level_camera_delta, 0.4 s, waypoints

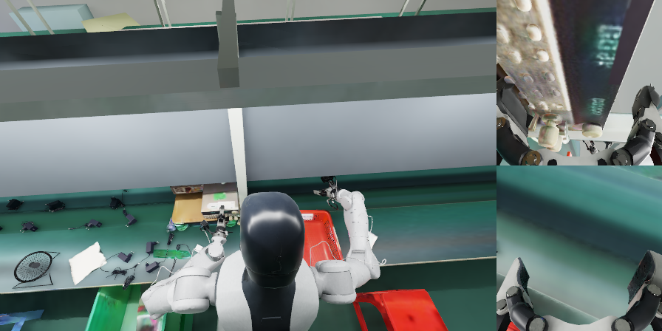R 445 1100 673, -36 60 72, 90 2 43, 120. L -178 1108 521, 6 7 100, 0 -100 7, 119. Camera 1258, -2 79 62, 100 3 0

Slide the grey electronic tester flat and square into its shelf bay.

L497509459499500500501
